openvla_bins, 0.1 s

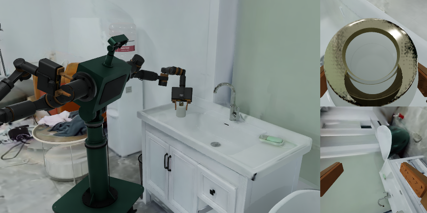R -389 -86 1307, 88 39 -27, -24 86 46, 72. L 142 11 2066, -8 91 -42, -99 -4 9, 65. Base. Camera 819, 0 -94 -34

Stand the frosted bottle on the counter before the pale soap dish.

128 128 128 128 128 128 255 128 128 128 128 128 128 209 131 126 128
